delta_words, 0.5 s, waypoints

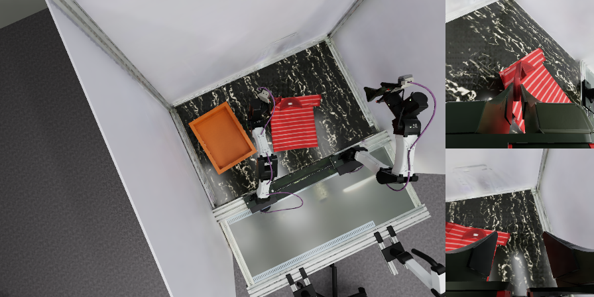R 729 993 370, -27 30 91, 96 3 28, 84. L 286 1199 356, 70 26 67, 70 -48 -54, 11. Camera 1354, -1 100 7, 100 1 0

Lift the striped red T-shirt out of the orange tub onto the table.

R right 0 L left 71 down 110 away 54 tipnear 21 ccw 9 tipright 12 close 11
